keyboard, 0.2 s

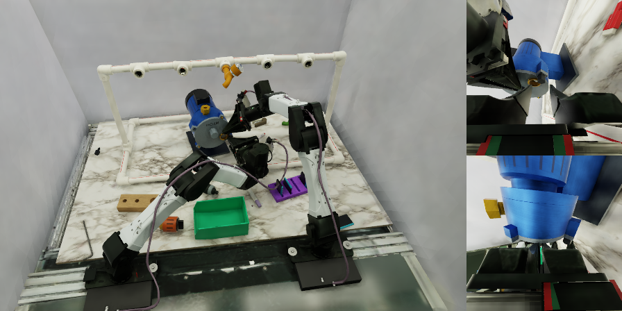R -24 722 890, -92 40 2, 39 89 24, 0. L -2 780 876, -36 -1 93, 18 98 8, 40. Camera 886, 0 70 72, 100 0 0

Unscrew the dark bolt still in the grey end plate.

L> a3 w6 x1
